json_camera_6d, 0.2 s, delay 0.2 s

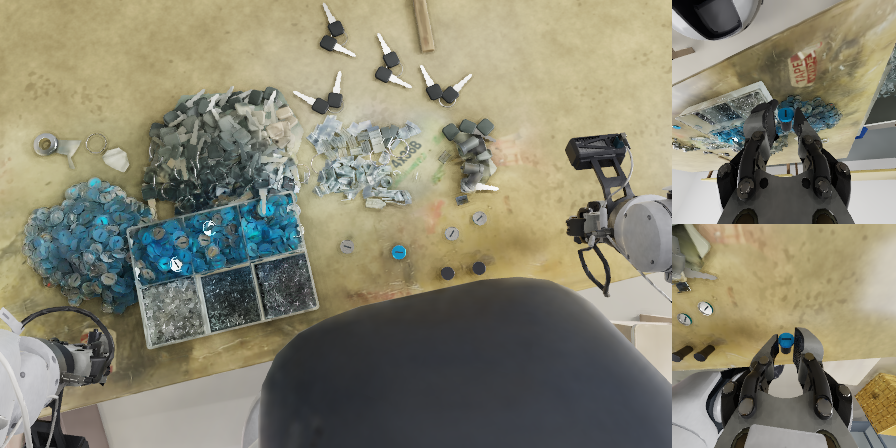R 364 -4 877, -4 -6 100, 99 -12 3, 19. L -325 173 784, 1 10 100, -99 -10 2, 19. Camera 920, 0 -17 -99
{"right": {"position": [0.364, -0.004, 0.877], "rotation": [-0.119, -0.991, -0.067, 0.992, -0.122, 0.029], "gripper": 0.019}, "left": {"position": [-0.325, 0.173, 0.784], "rotation": [-0.104, 0.990, -0.097, -0.995, -0.103, 0.020], "gripper": 0.019}}

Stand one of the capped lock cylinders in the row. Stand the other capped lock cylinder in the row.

{"right": {"position": [0.351, 0.000, 0.873], "rotation": [-0.370, -0.908, -0.196, 0.919, -0.389, 0.067], "gripper": 0.000}, "left": {"position": [-0.325, 0.173, 0.784], "rotation": [-0.105, 0.990, -0.098, -0.994, -0.103, 0.021], "gripper": 0.000}}
